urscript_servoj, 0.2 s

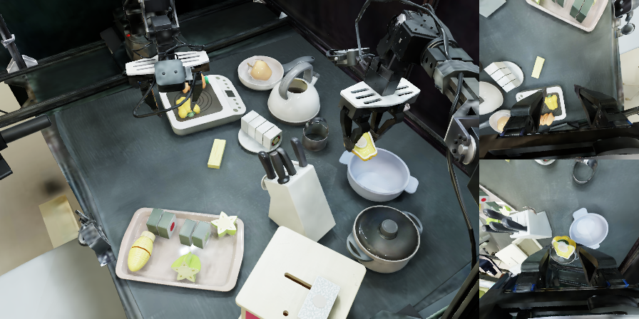R joints -33 7 5 11 84 -32, 156 -143 160, -21 0 -98, 98 -3 -21, 46. L joints -13 -6 27 -1 57 3, -79 137 129, -6 -19 -98, -96 28 1, 58. Camera -290 -471 723, 33 55 -77, 86 -51 0
servoj([-0.5692, 0.1170, 0.0889, 0.1944, 1.4660, -0.5532]) # right
rq_move(53) # right
servoj([-0.2286, -0.0965, 0.4687, -0.0186, 0.9992, 0.0459]) # left
rq_move(3) # left

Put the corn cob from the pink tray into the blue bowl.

servoj([-0.4897, 0.0161, 0.1275, 0.1751, 1.4468, -0.4059]) # right
rq_move(160) # right
servoj([-0.2626, -0.0196, 0.3658, -0.0339, 1.0008, 0.0750]) # left
rq_move(0) # left
